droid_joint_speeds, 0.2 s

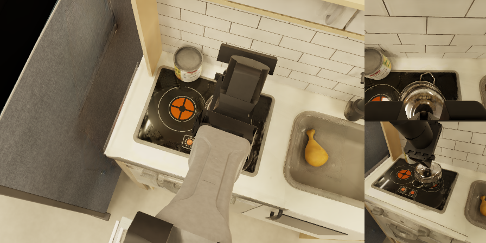R joints -3 100 54 -5 -2 -3, 399 -20 152, 63 0 -78, 0 -100 1, 11. Camera 149 -3 819, 29 10 -95, 30 -96 -1

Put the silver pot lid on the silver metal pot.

[0.02, 0.14, 0.04, 0.06, 0.01, 0.00, 0.92]
